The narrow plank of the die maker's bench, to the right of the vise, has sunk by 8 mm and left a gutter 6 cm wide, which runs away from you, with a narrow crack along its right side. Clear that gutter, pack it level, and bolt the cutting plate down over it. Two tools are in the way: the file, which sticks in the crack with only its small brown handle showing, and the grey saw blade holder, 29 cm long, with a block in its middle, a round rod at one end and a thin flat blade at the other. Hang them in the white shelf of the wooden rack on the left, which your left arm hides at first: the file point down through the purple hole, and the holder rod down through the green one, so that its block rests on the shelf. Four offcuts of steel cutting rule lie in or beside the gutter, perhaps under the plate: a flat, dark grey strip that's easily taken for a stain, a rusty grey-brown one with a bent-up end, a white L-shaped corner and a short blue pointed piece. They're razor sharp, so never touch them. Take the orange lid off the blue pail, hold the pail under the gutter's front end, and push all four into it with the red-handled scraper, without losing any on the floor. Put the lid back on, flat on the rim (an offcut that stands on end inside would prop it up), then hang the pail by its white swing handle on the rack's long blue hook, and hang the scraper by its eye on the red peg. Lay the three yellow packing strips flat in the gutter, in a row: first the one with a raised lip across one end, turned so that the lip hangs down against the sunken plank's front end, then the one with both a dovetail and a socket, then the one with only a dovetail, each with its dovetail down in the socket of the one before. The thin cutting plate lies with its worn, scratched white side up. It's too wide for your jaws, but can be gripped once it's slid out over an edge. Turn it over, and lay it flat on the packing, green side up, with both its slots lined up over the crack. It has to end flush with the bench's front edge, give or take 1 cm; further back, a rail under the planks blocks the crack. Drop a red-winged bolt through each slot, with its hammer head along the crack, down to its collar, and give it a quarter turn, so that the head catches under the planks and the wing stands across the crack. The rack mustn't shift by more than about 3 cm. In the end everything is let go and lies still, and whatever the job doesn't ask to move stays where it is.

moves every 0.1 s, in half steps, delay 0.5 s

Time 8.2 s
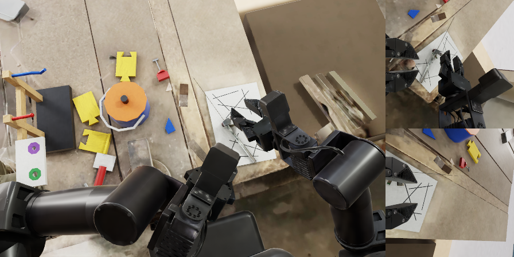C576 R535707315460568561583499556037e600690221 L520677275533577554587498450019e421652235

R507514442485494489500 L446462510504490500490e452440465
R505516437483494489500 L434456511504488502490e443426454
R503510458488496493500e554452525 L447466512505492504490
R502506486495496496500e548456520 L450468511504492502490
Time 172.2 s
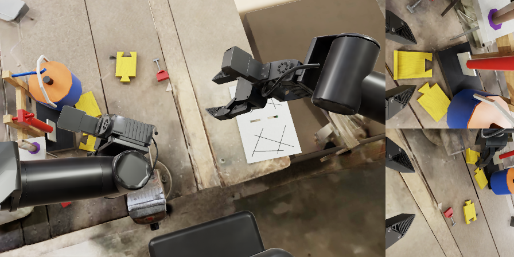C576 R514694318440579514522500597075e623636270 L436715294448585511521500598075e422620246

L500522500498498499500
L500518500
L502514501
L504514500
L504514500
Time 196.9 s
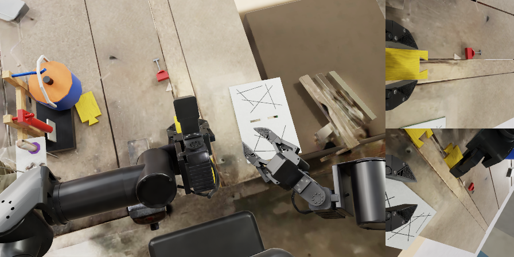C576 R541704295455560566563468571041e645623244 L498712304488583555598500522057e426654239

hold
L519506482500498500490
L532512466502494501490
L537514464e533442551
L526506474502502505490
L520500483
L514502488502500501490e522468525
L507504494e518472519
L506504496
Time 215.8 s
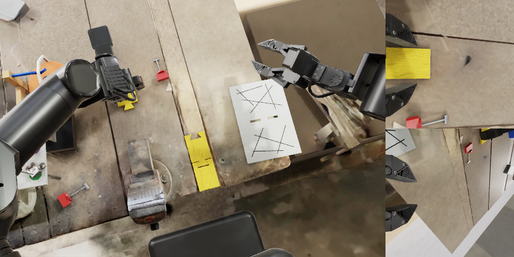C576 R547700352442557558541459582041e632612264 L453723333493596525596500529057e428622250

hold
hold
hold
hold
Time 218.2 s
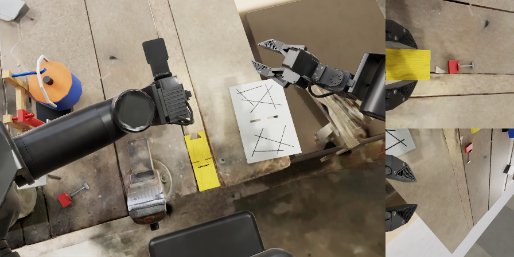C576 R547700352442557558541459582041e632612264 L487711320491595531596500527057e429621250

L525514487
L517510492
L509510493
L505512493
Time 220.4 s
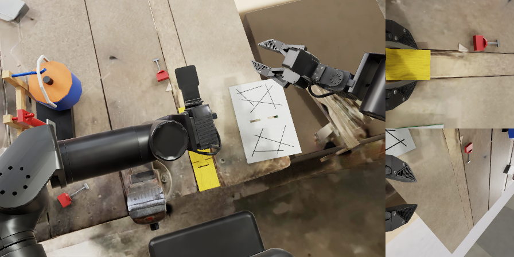C576 R547700352442557558541459582041e632612264 L501722312492594533597500524057e436630253

L497512501
L498510499
L500504500
hold
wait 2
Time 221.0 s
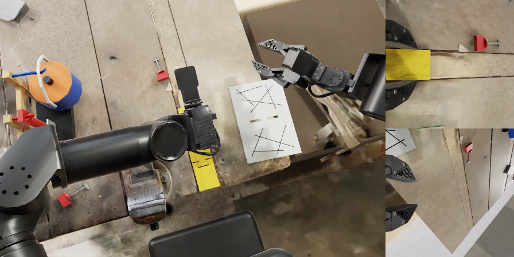C576 R547700352442557558541459582041e632612264 L501723312492594533597500525057e436631253

hold
L499500502
L498500504
hold
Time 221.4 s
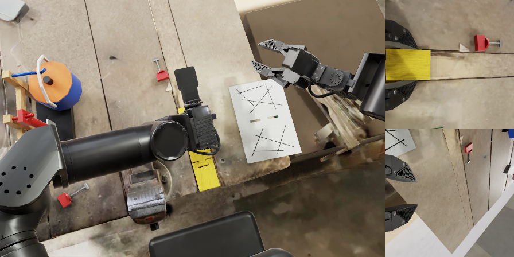C576 R547700352442557558541459582041e632612264 L501724312491594533597500525057e436631253

hold
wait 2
L499498502500500500518
L499498502500500500518
L497498501502500501515
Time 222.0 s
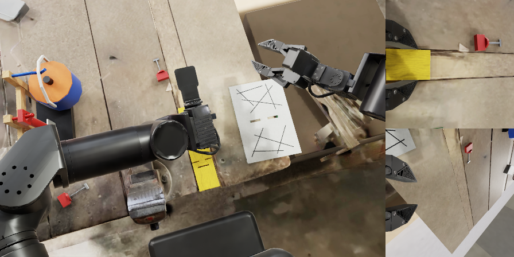C576 R547700352442557558541459582041e632612264 L501724312491594533597500524057e436631253

L500500500500500500507
hold
hold
hold
hold
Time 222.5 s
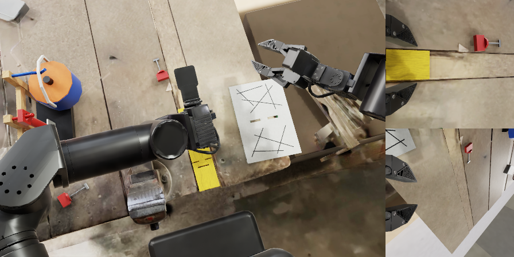C576 R547700352442557558541459582041e632612264 L501724313491594533597500524072e436631253

hold
hold
hold
hold
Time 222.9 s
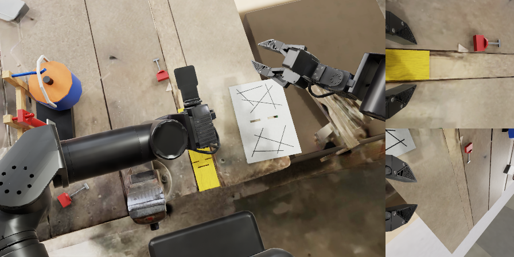C576 R547700352442557558541459582041e633612263 L501724313491594533597500525073e436631253

R529498499510496496495 L499482502
R559498499523492492495 L498464504
R565502499519496495500 L499460508
R566502498519496495500 L493474512504498500483
R570498495524494495500 L489486515503496499483
R565502495519498495500 L489490515502498501487
R558502492519498497500 L478488536504496502495
R553498488521494496500 L465488557504492500500
R561504484519496495500 L459486567506490500500
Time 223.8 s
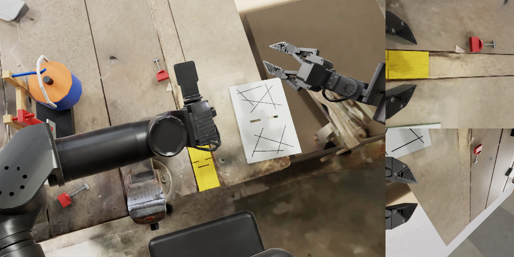C576 R557700351441552562534447577037e637616257 L501719313491594533597500524072e436629253

R541502491512498497500 L472490545504492502500
R540502487514498497500 L475490544504494502500e506512500
R543500479520494498500 L468490554504494502500e508514501
R555510473519496495500 L461492562504490500500
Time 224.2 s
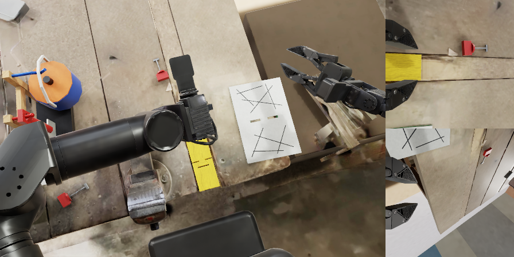C576 R570700348439543567527432568037e643621248 L496717320490593534596500527057e435627253

R538512481510498496500 L476494542504492500500
R532508476512498497500 L476492542504492502500
R532508466519496495500 L468490554504492502500
R542514461521496496500e502500490 L459488565506492502500
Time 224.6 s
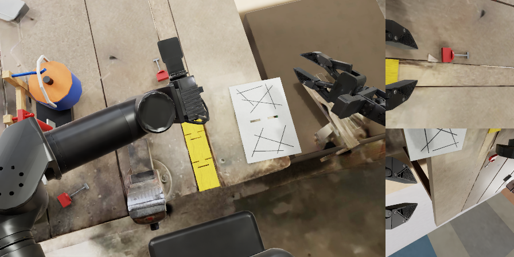C576 R577700345438537569523425561037e645625242 L491715329487592536595501531057e436627253

R529514473512498497500e500492506 L472490545504494502500e516512504
R519528460511494494500 L489496517e504516500
R516530442522492494500 L503504499
R516532448518494494500 L501504498
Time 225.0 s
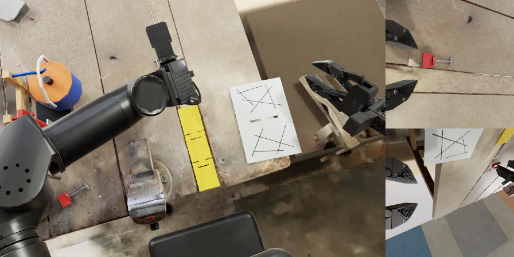C576 R584701340436531571518417553037e647628237 L485714338485591538593500536057e439628254

R502536449518494493500
R493536445523492492500
R488538447516492494500
R480542450516490494500
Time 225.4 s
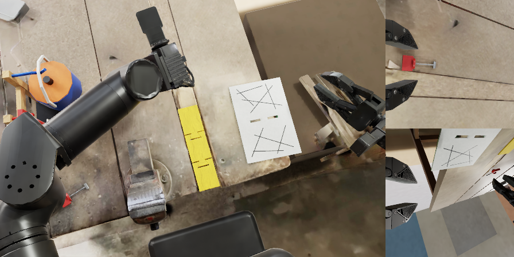C576 R590704333435522573515410540037e647628236 L480712346483591539592500540057e442629255

R472542449520490493500
R469548446514490493500e480526533
R481532464504494495500e496522500
R488522477505498498500
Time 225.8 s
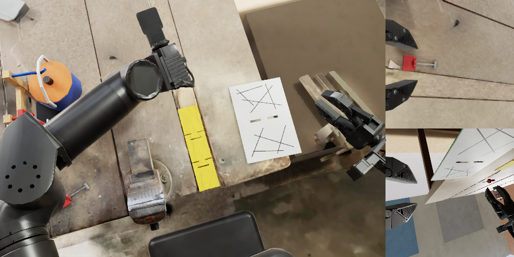C576 R591710322432512573508403524037e645628242 L480712346483591539592500540057e442629255

R485516483512498498500 Le497512497
R479520478510496498500 Le497512497
R484518480506496496500
R487514486505496498500
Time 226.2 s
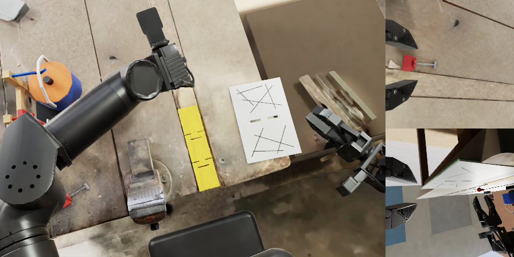C576 R586717314429507570503401513037e640630251 L480712346483591539592500540057e442630255

R487510490
R489510491504498500500e500516494
R491508490505498498500e503516488
R498512490505500498500
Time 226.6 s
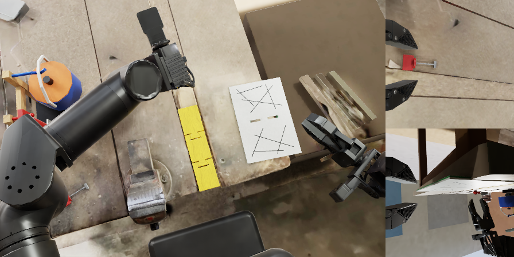C576 R583720311428503569501400505037e638633253 L480712346483591539592500539057e442631255

R497508492
R495504496
hold
hold
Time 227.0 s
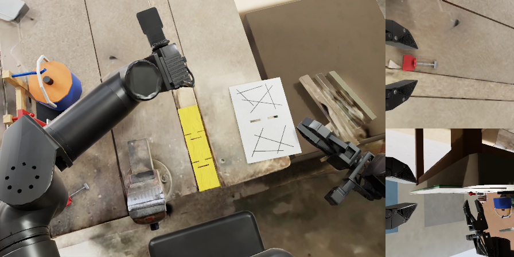C576 R581721309426501568500400501037e637636254 L480712346483591539592500540057e442631255

hold
R484500506
R471500512
R477498508
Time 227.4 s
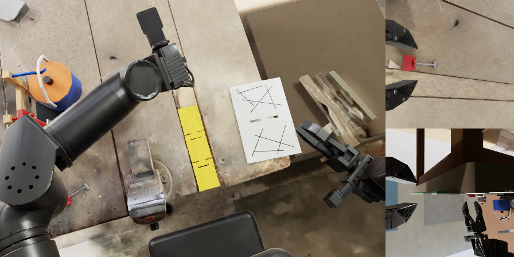C576 R581723308426500568500400500037e637637254 L480712346483591539592500540057e442631255

R482498507
R481500509
R477498508e502506494
R487498505e507506490
R494500504
R492502503
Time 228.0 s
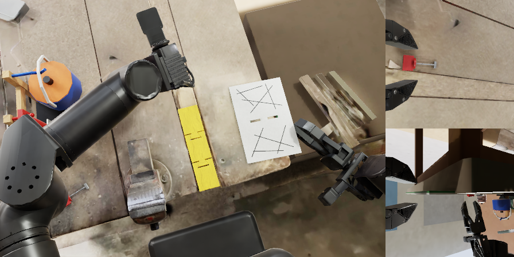C576 R577723309426500568500400500037e636637255 L480712346483591539592500540057e442631255

R487500505
R485500505
R485500505
R492500503500500500464
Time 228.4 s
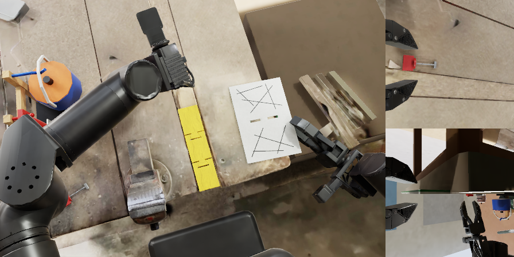C576 R573722311426500567500400500037e636638255 L480712346483591539592500540057e442631255

R495500502500500500464
R499500502500500500475
R499500502500500500494
hold
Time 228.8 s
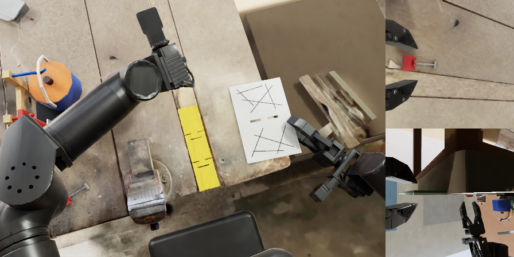C576 R571723311426500568500400500037e636638255 L480712346483591539592500540057e442631255

hold
hold
hold
hold
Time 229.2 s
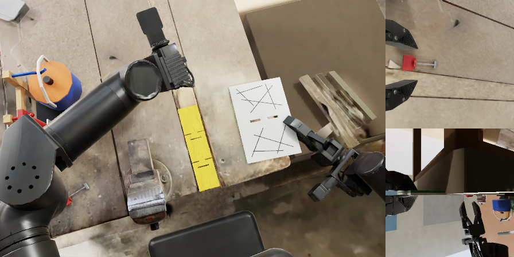C576 R570723312426500568500400500005e636637254 L480712346483591539592500540057e442631255

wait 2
R497464497487498510497
R495428496474496520497
R497424497473498523497
R493436497473498523497
R489448489470498524497
R491448492472498525497
R489450489472498525497
R489450489470498524497
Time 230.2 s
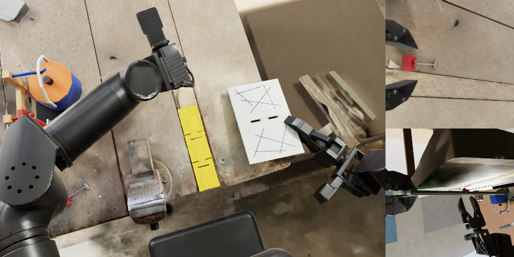C576 R569714310424503565510402516005e641632249 L480712346483591539592500540057e442631255

R488454486470496524497
R488456486472496525497
R487464484471498522497
R486470481471498522497
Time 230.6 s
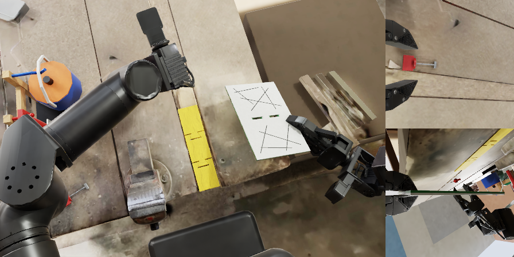C576 R567706307422505563523410536005e645629243 L480712346483591539592500540057e442631255

R482474477470496524497
R479484472468496524497
R476490468468496524497
R475492468468494524497
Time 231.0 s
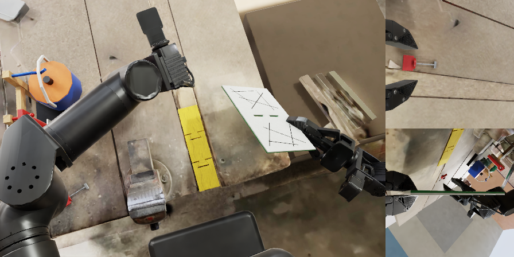C576 R564698304420506559536426557005e647627238 L480712346483591539592500540057e442631255

R474492465468494524497
R475494466468494524497
R475494466466494525497
R475494466466494523497
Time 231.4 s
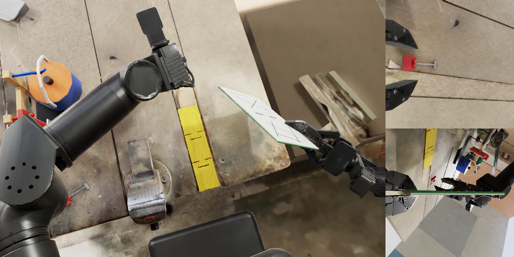C576 R560693300418505557546447572005e647627237 L480712346483591539592500540057e442631255

R474496463466496523497
R474498465466496523497
R474502463465494520497
R474504463464496519497e500512496
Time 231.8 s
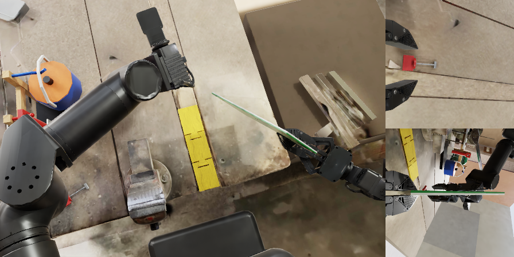C576 R556692294415503553550474582005e646629240 L480712346483591539592500540057e442631255

R474504465464496519497e501512492
R476506464464496519497
R478508465464498518497
R474506465464496518497
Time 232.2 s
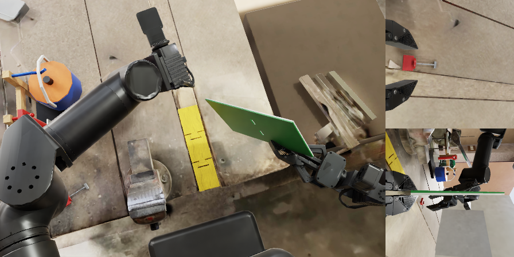C576 R550691288413502549549506587005e644631243 L480712346483591539592500540057e442631255

R474506465464496519497
R473506467464496519497
R472508464464496518497
R474512465464496518497
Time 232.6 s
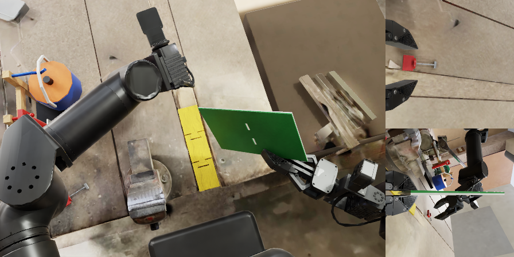C576 R546693282412503547545535582005e644633243 L480712346483591539592500540057e442631255

R475516466464494519497
R475520466464494518497e492518508
R475524468464496518497e490522509
R476526470465498520497
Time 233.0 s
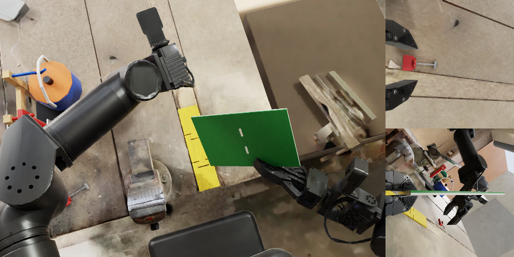C576 R541695277411504545539557572005e643634245 L480712346483591539592500540057e442631255

R474530469465496520497
R475532468464494518497
R476530470466494518497
R475530472466496518497
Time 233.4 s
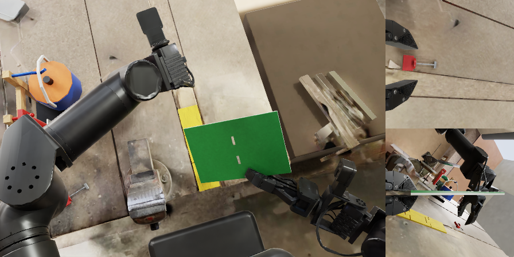C576 R537701271409504541528581552005e640638248 L480712346483591539592500540057e442631255

R484516482480498511497
R487514486485498509497
R488520486480498511497
R485520483480496511497
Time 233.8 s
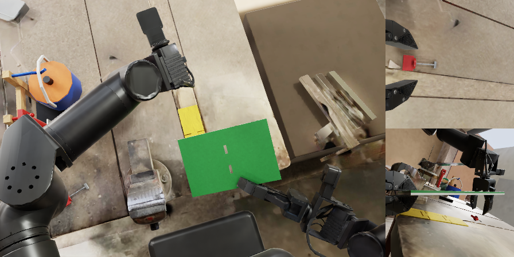C576 R533708266408503539517593532005e637643251 L480712346483591539592500540057e442631255

R491510490491498507497
R494508493493498506497
R496510494493498506497
R495512496494498504497
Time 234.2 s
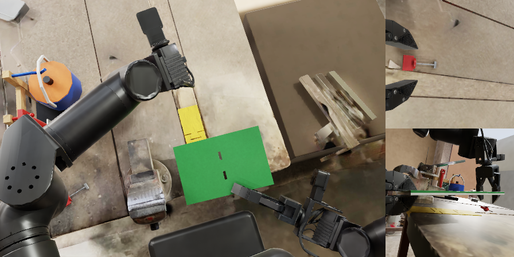C576 R529714262407502537507599513005e634647253 L480712346483591539592500540057e442631255

R493510495494498504497e499510493
R493510495493500506497e499510493
R498510495492500503497
R498508495
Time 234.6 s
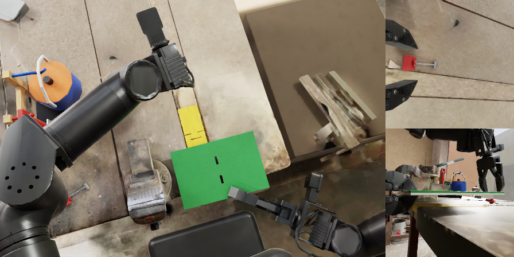C576 R528717260407501536503600506005e632649254 L480712346483591539592500540057e442631255

hold
hold
R499496497
R499496497
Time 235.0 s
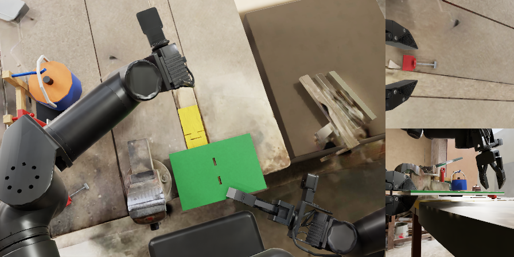C576 R527720259406501535501600501005e631651254 L480712346483591539592500540057e442631255

R500496500
R498496499
R498496499
R500496500
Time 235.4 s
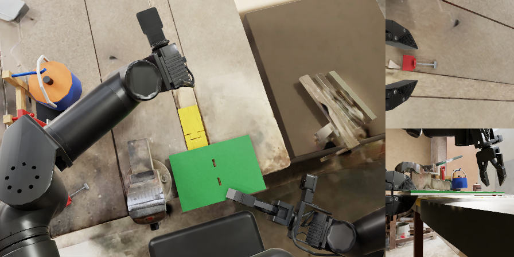C576 R527720259406501535501600500005e631651254 L480712346483591539592500540057e442631255

R500496500
R500496500
R500496500
R500496500
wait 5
R502502501
R503506503
R504510506499500502497
R503512508
R501508503
hold
R500506500
R500512500
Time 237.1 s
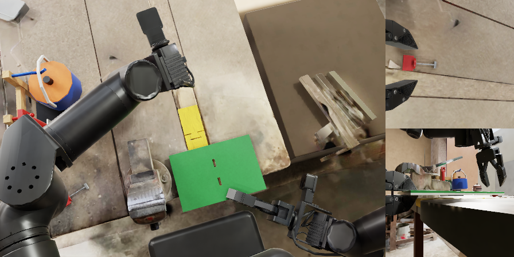C576 R528720260406500535500600500005e631651254 L480712346483591539592500540057e442631255

R498510499500500500527
R497506497500498500527
R499504497501500498521
R500506500499500497508
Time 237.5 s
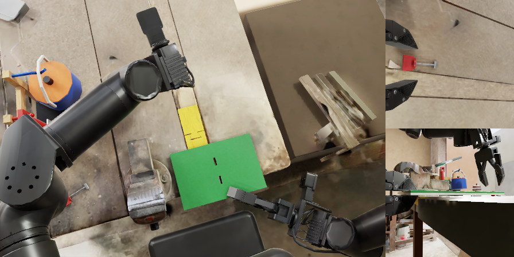C576 R528721261406499535499600500005e630652254 L480712346483591539592500540057e442631255

R501506498
R501506498
R503506499
R502506501
